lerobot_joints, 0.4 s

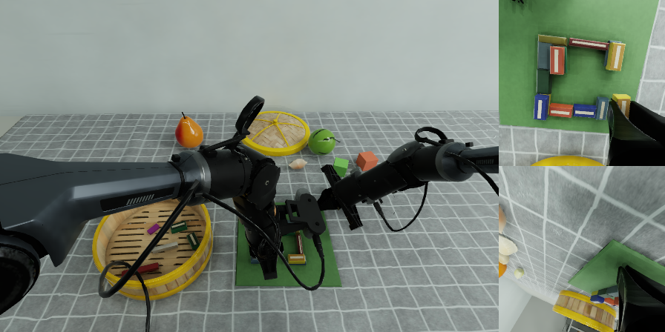R joints 6 117 -66 53 46 33, 382 -130 19, 10 60 -79, -89 -30 -34, 0. L joints -48 110 -79 -5 55 40, 255 -12 52, 2 -13 -99, -100 -8 -1, 15. Camera 4 27 507, 73 -1 -68, -1 -100 0
{"right_j1.pos": 5.6, "right_j2.pos": 116.9, "right_j3.pos": -66.1, "right_j4.pos": 52.8, "right_j5.pos": 46.1, "right_j6.pos": 32.9, "right_grip.pos": 0, "left_j1.pos": -47.6, "left_j2.pos": 109.6, "left_j3.pos": -79.0, "left_j4.pos": -5.4, "left_j5.pos": 55.2, "left_j6.pos": 39.6, "left_grip.pos": 15}

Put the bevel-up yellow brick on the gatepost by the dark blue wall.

{"right_j1.pos": 5.6, "right_j2.pos": 117.0, "right_j3.pos": -66.1, "right_j4.pos": 52.2, "right_j5.pos": 46.1, "right_j6.pos": 33.2, "right_grip.pos": 0, "left_j1.pos": -44.1, "left_j2.pos": 109.5, "left_j3.pos": -78.9, "left_j4.pos": -7.7, "left_j5.pos": 55.7, "left_j6.pos": 49.7, "left_grip.pos": 9}
